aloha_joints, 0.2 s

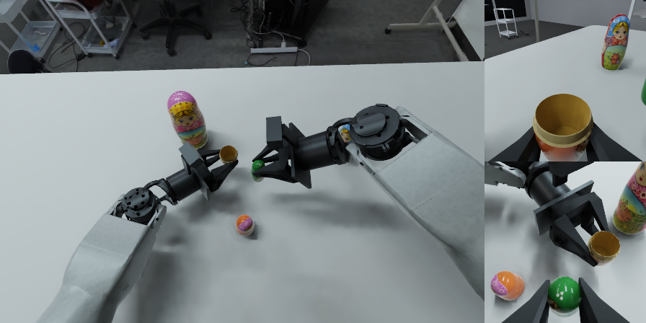R joints -7 -34 31 104 -2 -21 61, 450 -31 132, 3 82 -58, 100 -4 0, 24. L joints -9 15 -15 -91 7 -6 39, 504 34 67, 57 -81 -13, -82 -57 0, 36. Camera 254 -10 559, 44 3 -90, -1 -100 -3
[-0.163, 0.256, -0.255, -1.582, 0.121, -0.105, 0.687, 0.40, -0.120, -0.597, 0.535, 1.819, -0.035, -0.366, 1.061, 0.27]

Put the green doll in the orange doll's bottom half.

[-0.163, 0.256, -0.255, -1.582, 0.121, -0.105, 0.687, 0.29, -0.206, -0.542, 0.552, 1.843, -0.026, -0.491, 1.063, 0.15]
